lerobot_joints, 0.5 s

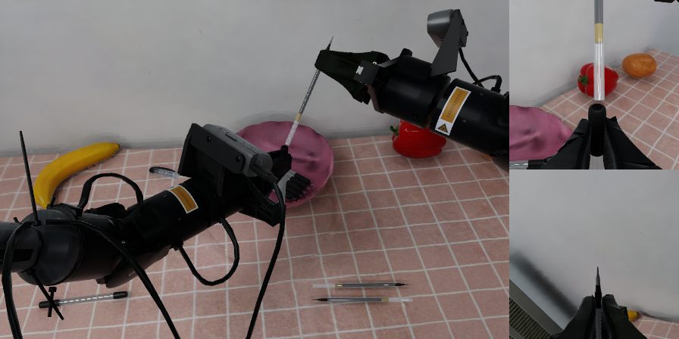R joints 14 104 -62 -48 -52 75, 455 -49 289, 64 77 4, 61 -48 -62, 4. L joints -23 106 -48 34 -49 -26, 402 15 185, 64 -75 -18, -75 -66 8, 8. Camera 22 23 557, 70 4 -71, -1 -100 -7
{"right_j1.pos": 14.1, "right_j2.pos": 103.6, "right_j3.pos": -61.9, "right_j4.pos": -48.2, "right_j5.pos": -52.4, "right_j6.pos": 74.6, "right_grip.pos": 4, "left_j1.pos": -23.1, "left_j2.pos": 105.5, "left_j3.pos": -48.5, "left_j4.pos": 34.1, "left_j5.pos": -48.5, "left_j6.pos": -25.9, "left_grip.pos": 8}

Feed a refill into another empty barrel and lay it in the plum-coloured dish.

{"right_j1.pos": 14.8, "right_j2.pos": 103.5, "right_j3.pos": -61.3, "right_j4.pos": -46.9, "right_j5.pos": -52.4, "right_j6.pos": 73.1, "right_grip.pos": 0, "left_j1.pos": -23.1, "left_j2.pos": 105.5, "left_j3.pos": -48.5, "left_j4.pos": 34.1, "left_j5.pos": -48.5, "left_j6.pos": -25.9, "left_grip.pos": 0}
